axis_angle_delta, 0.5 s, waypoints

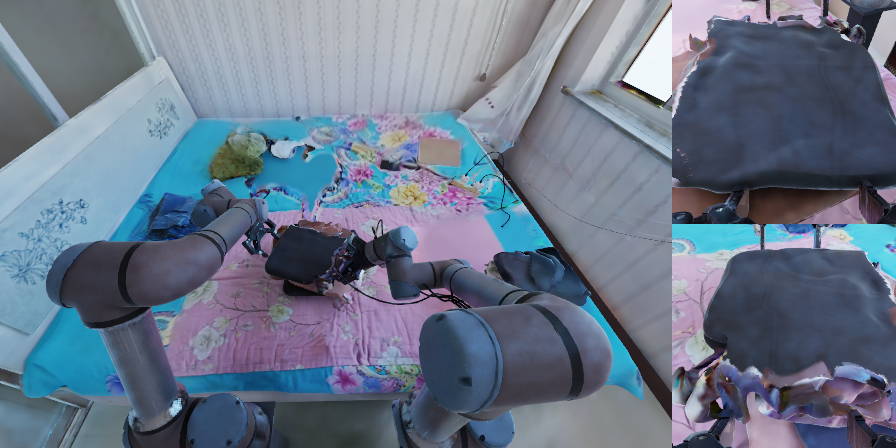R 452 12 161, 23 57 -79, 93 -38 0, 88. L 559 271 154, -23 -57 -79, -93 37 1, 88. Camera -113 25 985, 69 0 -72, -2 -100 -2

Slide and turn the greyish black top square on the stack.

right position: 4.6 -0.2 0.4; rotation: -0.01 -0.03 1.00 10.3
left position: -0.3 0.9 0.2; rotation: -0.03 0.01 1.00 10.3
